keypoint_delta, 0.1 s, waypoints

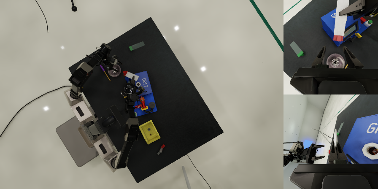R -65 1279 203, 17 16 97, 41 89 -22, 3. L -172 1281 279, 73 60 -33, -40 -2 -92, 59. Camera 1459, 0 100 6, 100 0 0

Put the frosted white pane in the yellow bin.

R520491462510508498504501499 L494501509511505515497505530
